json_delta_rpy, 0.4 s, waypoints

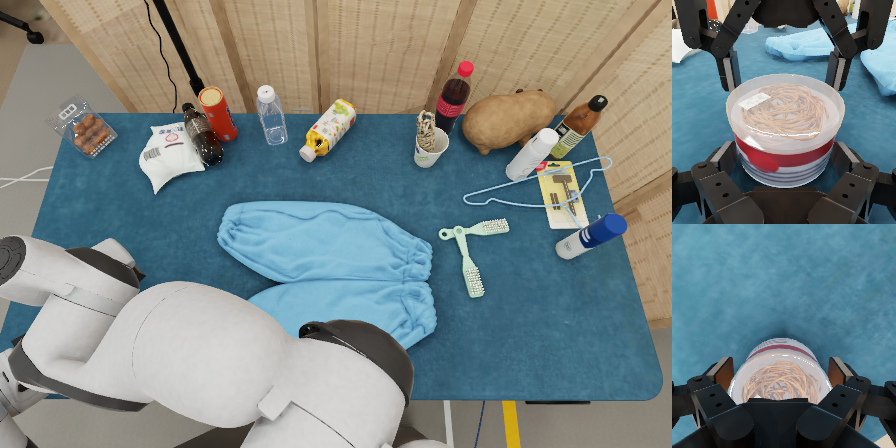R 354 401 54, 1 0 -100, -64 -77 -1, 83. L 314 435 18, 68 -61 -41, -67 -74 0, 83. Camera 244 -24 837, 37 2 -93, 5 -100 0

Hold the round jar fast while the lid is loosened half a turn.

{"right": {"position": {"x": 1.4, "y": 12.9, "z": -2.0}, "rotation": {"roll": 0.1, "pitch": 0.5, "yaw": 26.7}, "grip": 0.52}, "left": {"position": {"x": -0.4, "y": 0.0, "z": 0.0}, "grip": 0.50}}
